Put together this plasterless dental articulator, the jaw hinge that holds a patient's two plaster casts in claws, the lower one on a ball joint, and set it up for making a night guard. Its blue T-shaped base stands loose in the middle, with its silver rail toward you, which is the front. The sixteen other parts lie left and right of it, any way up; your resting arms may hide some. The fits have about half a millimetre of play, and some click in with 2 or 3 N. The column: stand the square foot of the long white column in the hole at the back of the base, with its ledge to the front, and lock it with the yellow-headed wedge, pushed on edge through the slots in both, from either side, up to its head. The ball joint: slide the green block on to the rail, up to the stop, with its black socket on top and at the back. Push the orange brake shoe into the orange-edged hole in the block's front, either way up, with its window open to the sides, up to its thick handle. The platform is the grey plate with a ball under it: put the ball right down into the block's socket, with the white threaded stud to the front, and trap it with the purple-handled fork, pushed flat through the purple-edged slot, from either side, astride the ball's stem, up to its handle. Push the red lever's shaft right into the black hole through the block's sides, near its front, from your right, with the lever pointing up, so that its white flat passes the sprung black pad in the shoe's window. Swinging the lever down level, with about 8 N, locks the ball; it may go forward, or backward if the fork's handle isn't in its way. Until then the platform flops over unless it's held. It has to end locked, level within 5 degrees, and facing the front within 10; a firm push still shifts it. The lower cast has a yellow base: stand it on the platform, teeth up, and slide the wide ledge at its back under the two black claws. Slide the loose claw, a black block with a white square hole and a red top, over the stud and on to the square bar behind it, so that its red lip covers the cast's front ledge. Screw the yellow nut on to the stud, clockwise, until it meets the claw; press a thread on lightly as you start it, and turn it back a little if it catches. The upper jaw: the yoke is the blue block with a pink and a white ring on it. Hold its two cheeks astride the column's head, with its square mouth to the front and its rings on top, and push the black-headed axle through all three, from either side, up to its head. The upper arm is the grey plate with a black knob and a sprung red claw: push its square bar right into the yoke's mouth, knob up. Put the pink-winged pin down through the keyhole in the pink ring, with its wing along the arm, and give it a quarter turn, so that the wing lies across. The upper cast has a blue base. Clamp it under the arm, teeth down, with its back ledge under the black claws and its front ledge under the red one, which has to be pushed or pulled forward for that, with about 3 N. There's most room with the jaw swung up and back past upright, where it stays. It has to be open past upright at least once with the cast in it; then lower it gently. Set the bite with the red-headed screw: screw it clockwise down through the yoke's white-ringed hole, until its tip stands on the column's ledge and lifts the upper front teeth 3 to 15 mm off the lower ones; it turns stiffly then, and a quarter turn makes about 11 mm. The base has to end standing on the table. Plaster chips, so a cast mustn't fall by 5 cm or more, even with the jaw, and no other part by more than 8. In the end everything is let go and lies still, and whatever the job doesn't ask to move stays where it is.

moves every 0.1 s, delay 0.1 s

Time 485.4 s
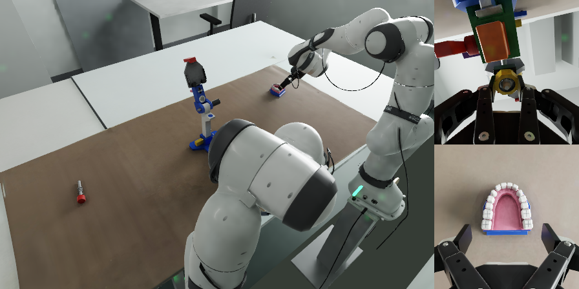C545 R594703571462587532564500576087e646586459 L523683427442501581421475444035e521582320

L498504501486500519490
L498504500492500511490
L498504500496500505490
L498504500
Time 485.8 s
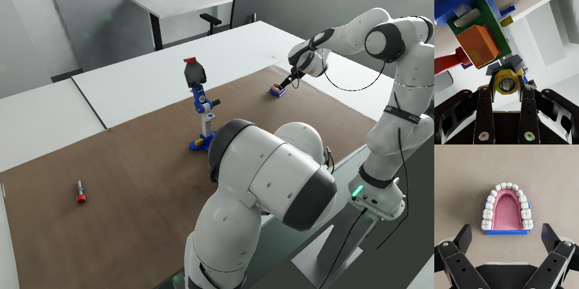C545 R594703571462587532564500576087e646586459 L523683427442501581428453449035e521582320

L498504500
L498504500
L498504500
L498504500
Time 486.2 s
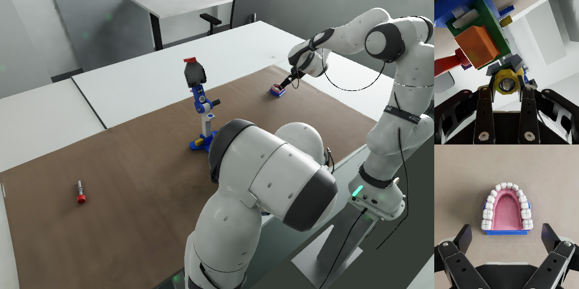C545 R594703571462587532564500576087e646586459 L523683427442500581429451449035e521583320

L498504500
L498504500
L498504500
L498504500
L498504500
L498504500501499498490
L499504500503497497490
L499504499504496497490
L499503499505495496490
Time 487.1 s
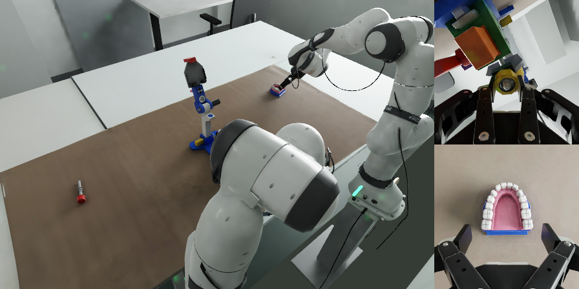C545 R594703571462587532564500576087e646586459 L523683427442500581429451449035e522583319

L500503498506495496490
L500503498507494496490
L500503498507494496490
L501502497507494496490
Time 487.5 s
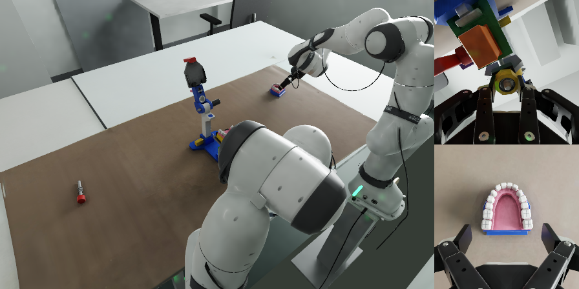C545 R594703571462587532564500576087e646586459 L523683427439499579430454445035e525584319

L501502497506496496490
L501503497504497497490
L500502497503498498490
L500502497502498498490
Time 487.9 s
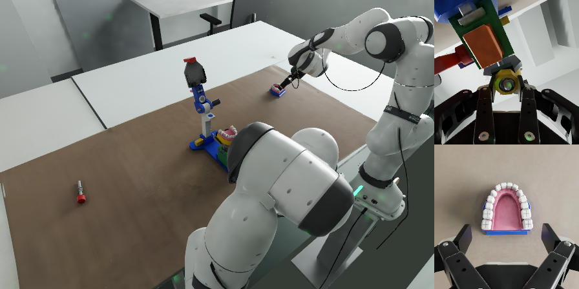C545 R594703571462587532564500576087e646586459 L523683427436497577431458441035e529586320

L500502497502498497490
L500502497502498497490
L500502498502499498490
L500501498
